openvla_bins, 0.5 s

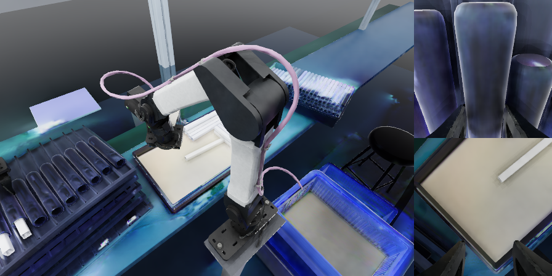R -123 17 726, -1 34 94, 99 10 -3, 40. L -541 153 597, 6 75 66, 67 -52 53, 31. Camera 755, 1 -68 -73

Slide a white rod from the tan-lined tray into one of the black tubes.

139 137 185 125 170 184 115 127 127 127 128 128 128 130
